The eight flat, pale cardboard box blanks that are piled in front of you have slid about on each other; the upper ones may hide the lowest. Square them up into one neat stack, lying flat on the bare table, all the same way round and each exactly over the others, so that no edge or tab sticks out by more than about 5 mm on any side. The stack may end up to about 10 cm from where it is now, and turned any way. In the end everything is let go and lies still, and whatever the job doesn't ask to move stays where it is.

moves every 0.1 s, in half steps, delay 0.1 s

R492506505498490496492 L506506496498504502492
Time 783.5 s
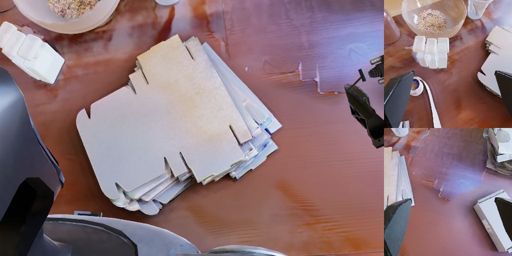C567 R522630306467558574593505537082e523625245 L386631320544557569588489453082e378631260

R485510509497482492492 L512510493494506504492
R477516514495470486487 L517516489493512509487
R473516516495462484491 L519516487491514513491
R469518520495458482488 L521518485491516515487
R467520520495458482492e521468509 L523518484491516515491e485480483
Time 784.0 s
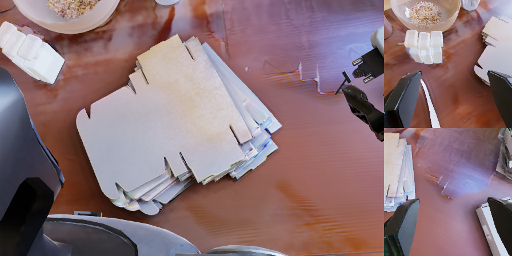C567 R519633309459564565583498555063e524623247 L389635318546564562585491448063e377630258

R465522520495458482487e521464513 L525522484491516513487e487480481
R463522520495458482491 L527520484491516511491
R459526523495458484487 L527520486493516511487
R461528523495458482491 L527524482491516513491
R463530522495460482488 L525528482491516515487
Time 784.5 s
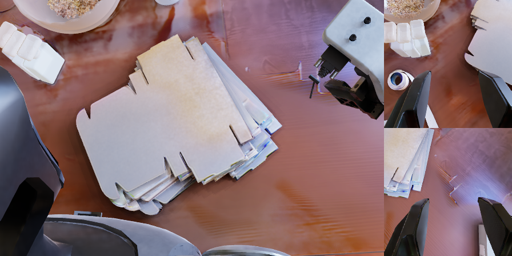C567 R510638314449572547561492579043e527618252 L395640314547572551579493439043e376628256

R468532524495460480492 L527530482491516513491
R468534524495460480487e503476546 L527532480489516513487
R467538522493460480491e501478550 L527534480489516513491e492488495
R465542520493460480487 L527536480489516515487
R461542521493460482491 L529538478489516513491
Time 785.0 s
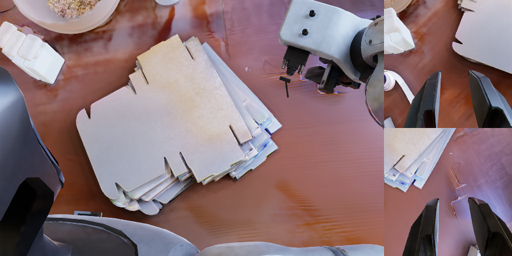C567 R502645321447580528532489594024e527615263 L401647310545580539571494430023e375627255

R467544522493460480489 L529538480491516513489
R469544522493460480494 L527540480491514513493
R471544522495460480500 L527542480489516513500
R473542522495460478500e472490558 L525542480491516513500
R472538524497458478500e468486558 L521542483491514515500
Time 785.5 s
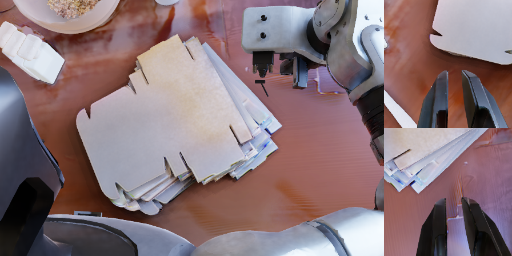C567 R494654326453588508500492600014e521616275 L408656306543586528563493423013e375626257

R473540522495458480500 L521542483491514513500e495490516
R473542520495460482500 L519540483489514515500e493488522
R479536521497462480500 L523538478487516511500
R491520517499474484500 L517528485490510507500
R495514516499478486500 L509526485492508507500
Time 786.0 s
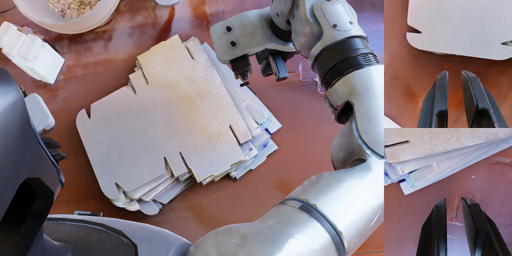C567 R487663330463593493473497596014e514615285 L412663303538591519556494417013e374625261

R491510517499478488500e468482532 L507522489493508509500
R485508519499476490500e462480535 L507520491495508508500
R495506512499484492500 L503516492494506506500
R489504511500488498500 L501514492496504504500e495488510
R489500515502490498500 L504510496498504504500e495486512
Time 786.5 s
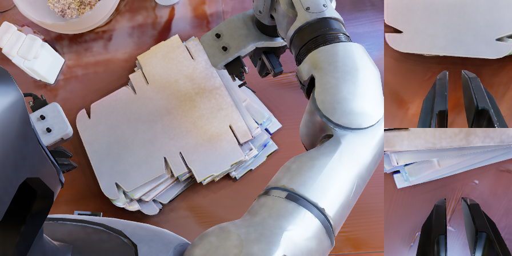C567 R486667331473595485458503591014e507614291 L414667301534593513552493415013e375626264

R487498517504488498500 L508508493496504502500
R491498517504490496500 L508510495496504502500
R493498516504490494500 L504510496
R495496516504492494500 L502510496498502504500
R497494514504494496500 L500504498e496490506
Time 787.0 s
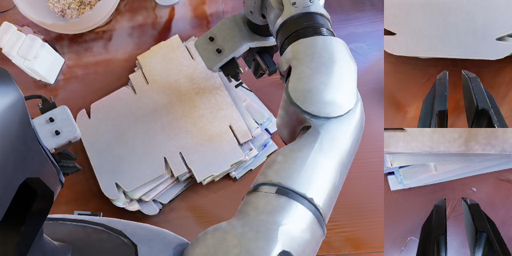C567 R483669333476595482452505587014e501614294 L415670300532594510549492413013e374624266

R499490512 Le494488504
R497488512
R497486512
R497488512
R497492508
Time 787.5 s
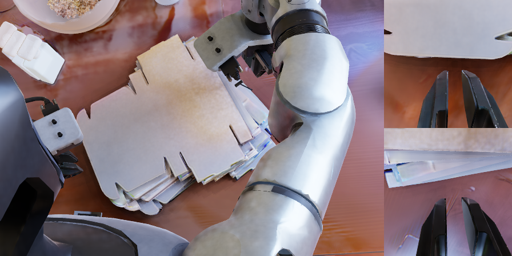C567 R483668333477596482451504587014e500613295 L415670300532594510549492413013e374623267

R498494506
R498496502
hold
hold
hold
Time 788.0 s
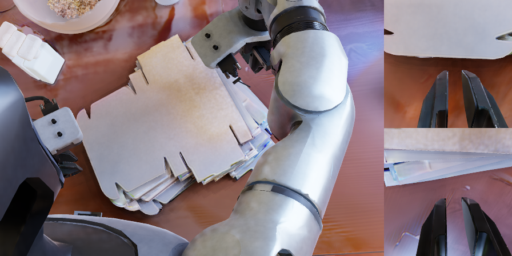C567 R483668334477596483450503587014e499613295 L415670300531594510549493413013e374623266

hold
R500518498502500498507 L502518500500500498507
R500532498504500494507 L504530500502500496507
R500540496503500492500 L502538498502500496505
R500528496502500494500 L500524502
R502524496502502494500 L500520502502502498500
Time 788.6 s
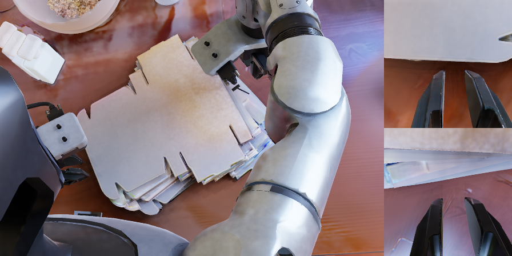C567 R483672334481597486450503587020e498614295 L416674300534593510549492413019e374623264

R502522496502502494500 L500520500
R500522496502500494500 L500520498502500498500
R498520496 L502518498
R500516498500500496500 L502512498e496494498
R502516496500500496500 L504512500e498494502
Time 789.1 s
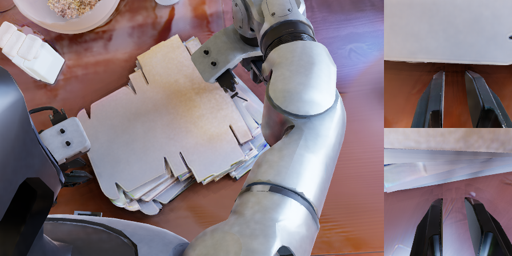C567 R483676334484598487451503587020e497616294 L415678301534593513549493413019e373623263

R502516496502500494500 L502514496
R500516498 L504516494
R500512498 L504512496
R502508498 L502508496
R502504498 L502504496
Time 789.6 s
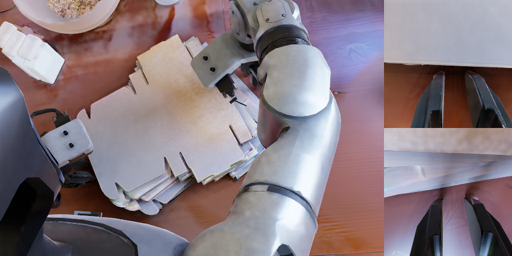C567 R482678333486598488450503587020e496617294 L415680300535593512549492413019e373623264

R502504498 L502502496
R502504498 L502502496
R502504498 L502502496
R502504498 L502502496
R502504498 L500502496
R502504498 L500502496
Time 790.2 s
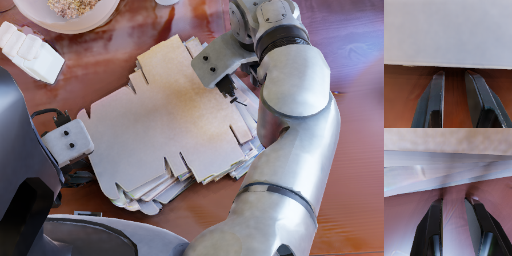C567 R482678334486598488450503587020e496617294 L416680300535593512549493413019e374623264

R500504498 L500502496
R496502496 L508500501
R492502495498500504500 L514498505
R487502491496500506500 L518498507
R481502487495500508500 L518498507
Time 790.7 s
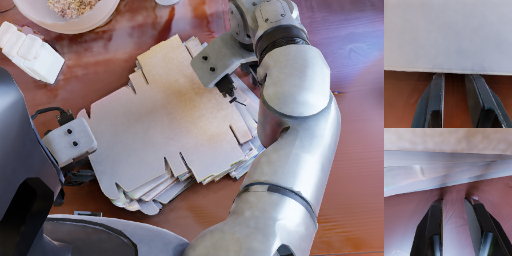C567 R482678334486598488451503587020e496617294 L417680301535593512549493413019e375625265

R475502486493498512500 L521500509
R469502484493498514500 L521500509
R469502482493498514500 L514502505
R467502482493498514500 L506502502
R469502484493498516513 L502500502500502498513
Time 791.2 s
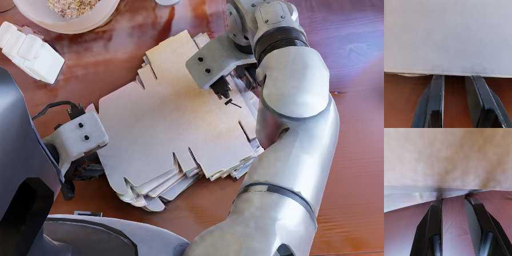C567 R480678333482597487451503587020e496617294 L420680303534593512549493413019e377628268

R465502482491496519513 L502500502500502498513
R469500482493498518519 L502500502498504498520
R475500484493500516513 L502500500498506498514
R471502482493500516520 L502500500498506498520
R477500485493504516514 L502500502498506498514
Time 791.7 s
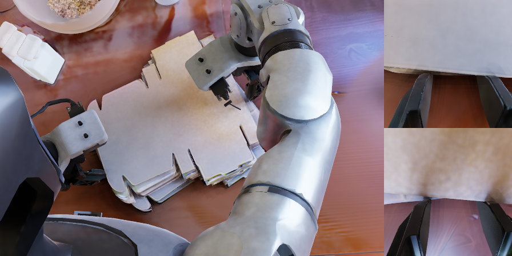C567 R478678331474595484451502587050e497618294 L420680304535593511547493412049e376627269

R475500484493504516520 L502500504500506498520
R475500484493502518513 L500500506500506498514
R473500484493502516520 L501500508500504498520
R471500484493502516514 L500500506500504498514
R476500475497500510508 L504500496502502500508
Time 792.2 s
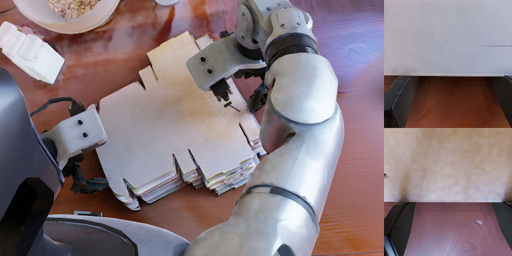C567 R477678329468593482454502589077e498619293 L420680304536593508544491410076e376625270

R482500469498498504500 L509500487
R480500467498494502500 L511500483
R482502469496494500500 L511498483
R484502471496492504500 L513500485
R482502471496492506500 L513500485
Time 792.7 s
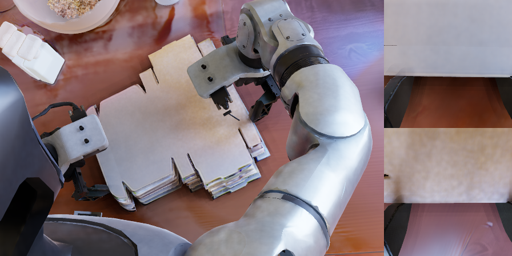C567 R478678326469594483457501590081e504620289 L420680302534594510544494410080e376626268

R484502471496492506500 L515500485
R484502471496494506500 L515500485
R484502471494494506500 L515500483
R480502475494492506500e508496497 L513500487
R481502479494492506500e504496500 L511500491
